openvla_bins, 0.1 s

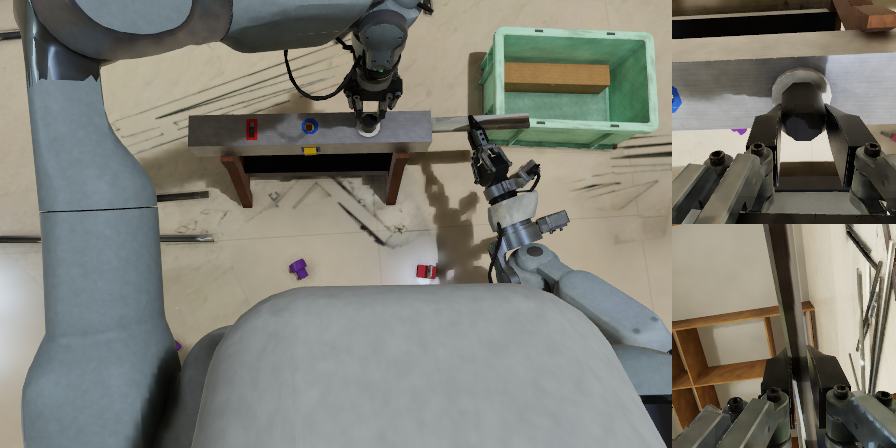R 247 -187 965, -34 -93 16, -8 20 98, 11. L 58 -183 925, 0 33 95, 100 1 0, 27. Camera 1196, 0 -16 -99

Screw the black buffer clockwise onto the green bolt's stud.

128 128 128 128 128 128 0 128 128 128 128 128 128 0
